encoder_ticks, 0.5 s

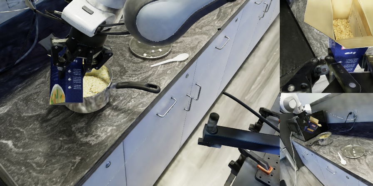R joints 1 13 27 -111 2 149 -121, 624 337 240, 33 31 -89, -49 -75 -45, 44. Camera 226 634 699, 38 -55 -75, -83 -56 0
2063,2198,2355,782,2069,3740,666,44

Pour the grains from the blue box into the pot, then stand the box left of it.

2209,2167,2248,652,1597,3896,906,4
